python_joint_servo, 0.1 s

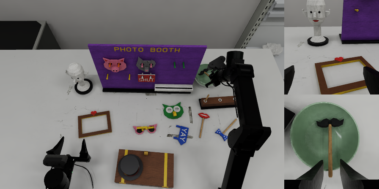R joints -4 134 133 -60 -4 -34, 561 -350 96, 51 2 -86, 44 -87 24, 23. L joints -1 1 0 -3 1 0, 241 300 99, 99 -4 -11, -4 -100 2, 88. Camera 5 0 908, 49 1 -87, 1 -100 -1
right.servo_j([-0.072, 2.347, 2.322, -1.045, -0.067, -0.599])
right.gripper.move(0.023)
left.servo_j([-0.010, 0.021, -0.001, -0.052, 0.020, -0.002])
left.gripper.move(0.088)

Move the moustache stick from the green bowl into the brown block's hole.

right.servo_j([-0.072, 2.361, 2.342, -1.056, -0.073, -0.601])
right.gripper.move(0.022)
